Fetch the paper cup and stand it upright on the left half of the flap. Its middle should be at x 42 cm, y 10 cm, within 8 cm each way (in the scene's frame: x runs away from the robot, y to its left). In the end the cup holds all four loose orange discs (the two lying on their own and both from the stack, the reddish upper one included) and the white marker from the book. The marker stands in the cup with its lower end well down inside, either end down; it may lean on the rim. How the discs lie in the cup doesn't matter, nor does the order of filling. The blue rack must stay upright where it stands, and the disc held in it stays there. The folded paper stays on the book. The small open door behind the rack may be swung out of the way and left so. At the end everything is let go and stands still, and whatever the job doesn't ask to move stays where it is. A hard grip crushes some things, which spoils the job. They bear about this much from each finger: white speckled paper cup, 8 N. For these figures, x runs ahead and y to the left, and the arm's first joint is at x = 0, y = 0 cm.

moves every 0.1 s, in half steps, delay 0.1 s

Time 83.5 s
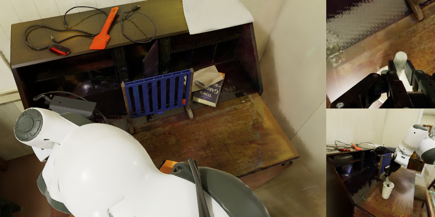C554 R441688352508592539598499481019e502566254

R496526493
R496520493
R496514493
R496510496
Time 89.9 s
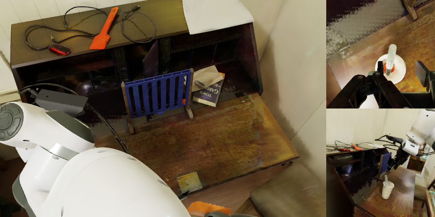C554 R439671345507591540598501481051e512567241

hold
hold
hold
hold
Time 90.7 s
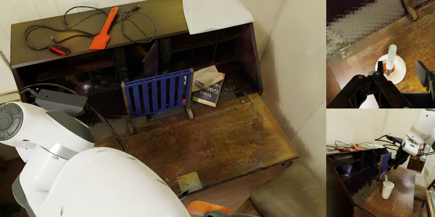C554 R439671345507591540598501481051e512567241

done
